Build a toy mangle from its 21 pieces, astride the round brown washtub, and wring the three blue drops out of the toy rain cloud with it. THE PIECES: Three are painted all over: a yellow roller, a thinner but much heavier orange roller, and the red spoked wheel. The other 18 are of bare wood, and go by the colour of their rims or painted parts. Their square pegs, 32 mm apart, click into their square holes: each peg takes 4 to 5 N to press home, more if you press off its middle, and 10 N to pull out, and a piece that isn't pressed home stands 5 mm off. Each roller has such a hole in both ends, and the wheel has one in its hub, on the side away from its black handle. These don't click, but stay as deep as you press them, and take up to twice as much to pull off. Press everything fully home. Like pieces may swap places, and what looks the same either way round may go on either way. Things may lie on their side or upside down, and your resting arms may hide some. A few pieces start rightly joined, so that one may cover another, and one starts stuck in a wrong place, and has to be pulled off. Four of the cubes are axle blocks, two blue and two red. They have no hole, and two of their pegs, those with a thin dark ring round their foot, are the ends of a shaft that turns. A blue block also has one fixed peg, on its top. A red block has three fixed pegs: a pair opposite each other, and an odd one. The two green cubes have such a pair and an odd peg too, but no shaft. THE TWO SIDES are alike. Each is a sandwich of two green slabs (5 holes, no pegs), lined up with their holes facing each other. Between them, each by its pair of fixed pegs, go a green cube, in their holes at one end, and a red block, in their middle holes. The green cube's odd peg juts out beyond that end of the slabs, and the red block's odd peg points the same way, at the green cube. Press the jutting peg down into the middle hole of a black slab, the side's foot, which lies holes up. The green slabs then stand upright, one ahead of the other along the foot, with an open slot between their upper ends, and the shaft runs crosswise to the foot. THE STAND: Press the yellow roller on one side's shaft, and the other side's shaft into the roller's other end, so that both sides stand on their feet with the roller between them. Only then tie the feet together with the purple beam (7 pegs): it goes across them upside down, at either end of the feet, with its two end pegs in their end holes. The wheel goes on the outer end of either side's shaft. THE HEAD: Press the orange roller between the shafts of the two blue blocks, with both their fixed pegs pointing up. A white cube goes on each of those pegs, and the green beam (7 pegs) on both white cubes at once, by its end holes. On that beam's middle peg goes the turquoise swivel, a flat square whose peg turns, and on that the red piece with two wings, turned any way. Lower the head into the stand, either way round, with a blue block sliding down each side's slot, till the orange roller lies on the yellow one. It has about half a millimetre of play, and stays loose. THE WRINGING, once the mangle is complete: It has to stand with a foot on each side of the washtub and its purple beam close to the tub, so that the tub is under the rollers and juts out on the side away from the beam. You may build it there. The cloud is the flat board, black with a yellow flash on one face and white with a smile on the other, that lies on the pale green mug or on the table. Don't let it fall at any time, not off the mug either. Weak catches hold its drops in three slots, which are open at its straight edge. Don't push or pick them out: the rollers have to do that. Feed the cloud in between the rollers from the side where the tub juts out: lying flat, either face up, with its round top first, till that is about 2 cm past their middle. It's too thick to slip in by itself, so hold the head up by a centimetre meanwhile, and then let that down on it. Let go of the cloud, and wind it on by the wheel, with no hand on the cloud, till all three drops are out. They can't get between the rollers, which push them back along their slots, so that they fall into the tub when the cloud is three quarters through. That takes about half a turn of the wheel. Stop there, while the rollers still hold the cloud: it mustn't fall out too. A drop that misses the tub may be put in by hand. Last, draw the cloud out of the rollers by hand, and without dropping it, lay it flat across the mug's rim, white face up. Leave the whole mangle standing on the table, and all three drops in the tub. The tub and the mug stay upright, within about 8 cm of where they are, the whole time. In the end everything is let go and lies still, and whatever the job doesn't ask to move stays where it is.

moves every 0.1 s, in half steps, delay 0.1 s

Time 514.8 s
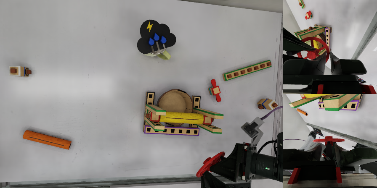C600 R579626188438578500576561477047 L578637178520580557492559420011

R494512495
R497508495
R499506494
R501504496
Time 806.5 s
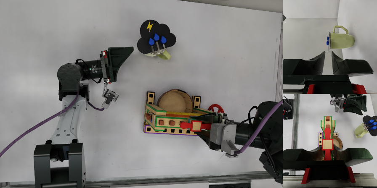C600 R558628221415553507507499600031 L516645275599500515500600503021

R513518500497504495490 L506506505
R513518500497504495490 L506506505
R513518500497504495490 L506506505
R513518500497504495490 L503506505
R513518500495504493490 L502502504
R512518502495504493490
R512518502495504493490 L500496503
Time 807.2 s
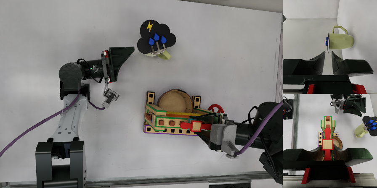C600 R558628221415552507507498600031 L517646275599500514500600503021

R512518502495504493490 L497496503
R512518502495504493490 L497496503
R512518502495504493490 L497496503
R512518502495504493490 L497498503
R512518502495504493490
R510516500495502493490
R510516500495502496490
R510514500495502496490
R510516500495502496490
R510514500495502496490
R508514499495502496490
R508514499495502496490
R508516499495502496490
R510516500495502496490
R510516500495502496490
R504512498497500497516 L503500500
R497508497500500500516 L506500502
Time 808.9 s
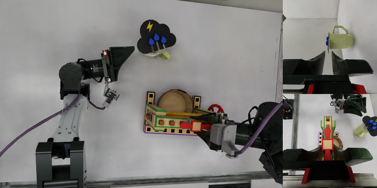C600 R558628221415553507507498600032 L517645275599499515500600503021

R495506496500500500513 L516500503
R485480496501498506500 L525500505
R482460500504498511500 L532502505
R480458499504498511500 L535504505
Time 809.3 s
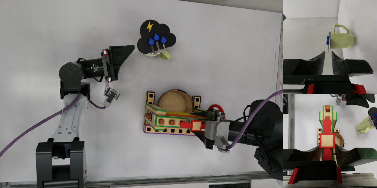C600 R561635221418557507508499600046 L518645276599499516500600504021

R480458499504498511500 L530506504
R480456499504498511500 L526508503
R478456498503498513500 L520508504
R478454498503498513500 L517508504
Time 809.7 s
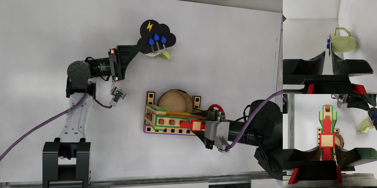C600 R561635221419558507508499600046 L523644276599499515501600504021

R478454498503498513500 L517508504
R478452498503498513500 L517508501
R478452498503498513500 L516508500
R478450498503498513500 L513508500
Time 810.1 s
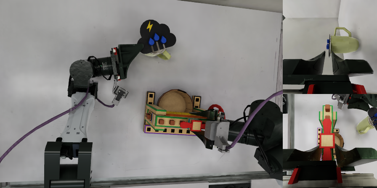C600 R561635221419558507508499600046 L524644277599499516501600503021

R478450498503498513500 L511506499
R478448498503498513500 L508506499
R478448498503498513500 L507506498
R478448498503498513500 L507506498
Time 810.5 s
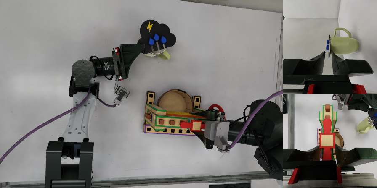C600 R561635221419558507508499600046 L525644277599499516501600503021

R478448498503498513500 L507506498
R477448499503498513500 L505506497
R479448501503498513500 L505506497
R479450501503498513500 L505506497
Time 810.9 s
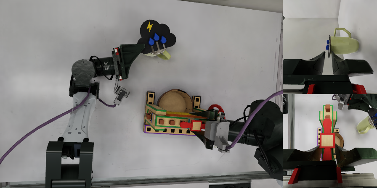C600 R561635221419558507508499600046 L525644277599499516500600503021

R480452499503498513500 L505506497
R480454499503498513500 L505504497
R480454499503498513500 L504504498
R480454499503498513500 L504504498
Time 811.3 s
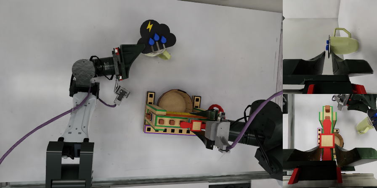C600 R561634221419558507508499600046 L525645277599499516500600504021

R480454499503498513500 L501504498
R480454499503498513500
R481456498503498513500
R484464497502498510500
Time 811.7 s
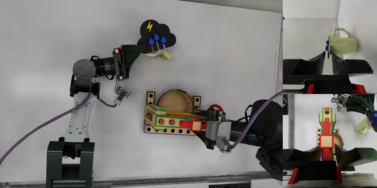C600 R560632221418557508508499600046 L526645277599499515500600503021

R488474495502498507500
R491476495503498505500
R491478495503498505500
R491478495503498505500
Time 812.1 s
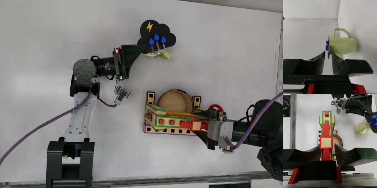C600 R560631222417555508509499600046 L526645277599499515500600504021

R491478495503498505500
R491478495503498505500
R491478495505496507500
R491478495506496505500
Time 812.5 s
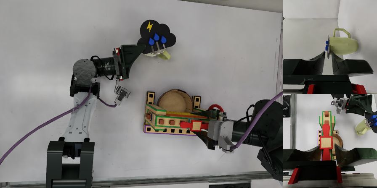C600 R560631222417555508509500600046 L526645277599499515500600504021

R491480495506496505500
R493480496506498505500
R493480496506498505500
R493480496506498505500
R493480496506496505500 L501500498500500500478
R493480496506498505500 L500500500500500500478
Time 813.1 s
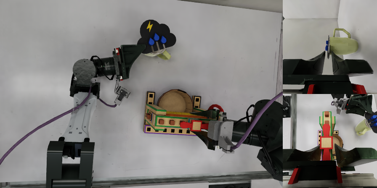C600 R559631221417555507509500600046 L526645277599500515500600504017

R493480496505498504500 L500500500500500500488
R493480496505498504500 L501500498500500500495
R494482498505498504500 L501498498500500500495
R494482498505498504500 L501498498500500500495
R494482498505498504500
R494482498505498504500
R494482498505498504500
R496482499505498504500
